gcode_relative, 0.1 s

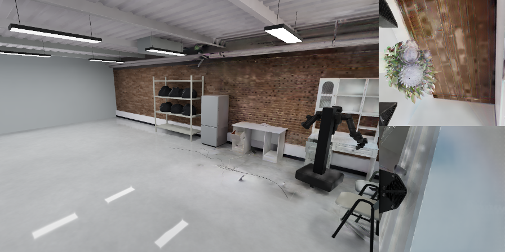R 321 -334 -52, 62 39 -69, 52 -85 -1, 0. L 371 314 338, 92 -30 -27, -31 -95 -2, 108. Camera -3850 -1352 1109, 53 82 -23, 84 -54 0

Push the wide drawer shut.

T1 G91 G1 X-1.5 Y-0.9 Z-0.3 A0.0 B0.1 C0.0 S0.3
